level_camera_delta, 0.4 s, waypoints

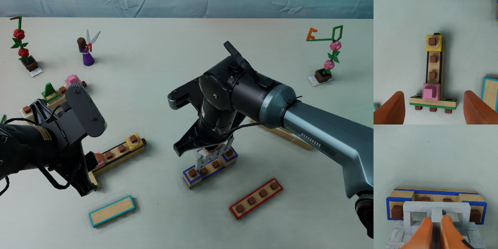R 60 589 278, -2 100 2, 84 1 54, 9. L -159 505 234, 25 87 43, 55 24 -80, 53. Camera 706, 2 88 48, 100 -2 0

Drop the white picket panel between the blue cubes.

R508516485494502497491 L500500500500500500501
